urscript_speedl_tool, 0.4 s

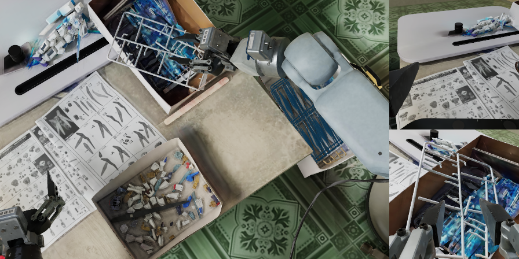R -40 885 490, -84 44 32, 24 -24 94, 42. L -323 860 208, -24 26 94, 97 -2 25, 101. Camera 1245, 0 94 33, 100 0 0

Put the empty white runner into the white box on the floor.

speedl(in_tool([-0.009, -0.002, 0.064, 0.00, -0.02, -0.01]), a=5) # right
rq_move(194) # right
speedl(in_tool([0.000, 0.000, 0.000, 0.00, 0.00, 0.00]), a=5) # left
rq_move(0) # left
